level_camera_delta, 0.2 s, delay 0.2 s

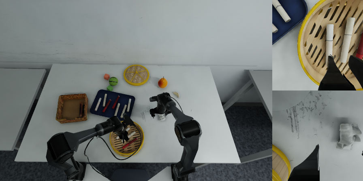R 173 980 436, 1 100 -3, 98 -1 21, 83. L -71 954 301, 9 99 10, 65 1 -76, 33. Camera 1045, 1 84 54, 100 -2 0

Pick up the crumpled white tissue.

R518497501501501501499 L497513512499499499499
